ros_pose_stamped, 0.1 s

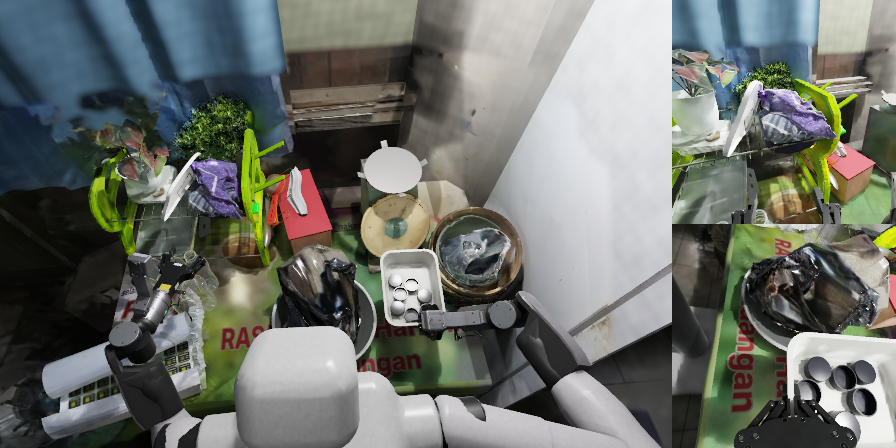R 280 -251 191, 23 66 -71, 96 -4 27, 3. L 466 328 325, 94 -24 -25, -25 -97 -1, 70. Camera -83 -36 1239, 55 -3 -83, -8 -100 -2
right_pose: {position: {x: 0.2795, y: -0.2512, z: 0.1906}, orientation: {x: -0.634, y: -0.675, z: -0.346, w: 0.153}}
right_gripper: {position: 0.0029}
left_pose: {position: {x: 0.4661, y: 0.3276, z: 0.3255}, orientation: {x: 0.783, y: -0.105, z: 0.609, w: 0.073}}
left_gripper: {position: 0.0704}

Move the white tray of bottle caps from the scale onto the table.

right_pose: {position: {x: 0.2359, y: -0.2624, z: 0.1384}, orientation: {x: -0.629, y: -0.680, z: -0.333, w: 0.177}}
right_gripper: {position: 0.0000}
